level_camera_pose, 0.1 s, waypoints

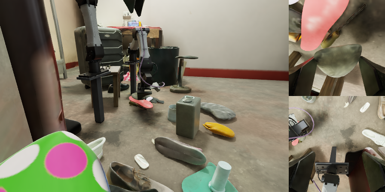R -36 -119 758, 45 88 -14, -31 1 -95, 87. L -31 381 1075, 1 95 31, -4 31 -95, 75. Camera 490, 0 34 94, 100 0 0
R491470439545588486469501405087 L492595519501595531496531405075

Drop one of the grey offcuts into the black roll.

L492591520502594533496533406035
